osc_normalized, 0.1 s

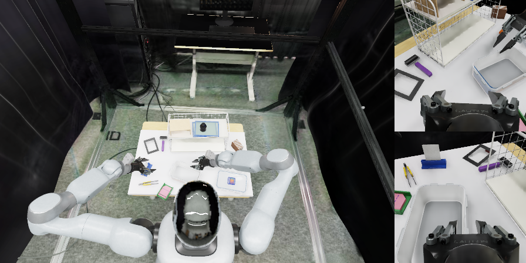R 511 30 76, 24 66 -71, 94 -34 0, 35. L 460 275 161, 45 -53 -72, -76 -65 0, 82. Camera -140 5 1406, 57 0 -82, 1 -100 1

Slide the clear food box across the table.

[0.009, 0.020, -0.016, 0.000, 0.000, 0.000, 0.33, 0.000, 0.000, 0.000, 0.000, 0.000, 0.000, -0.64]
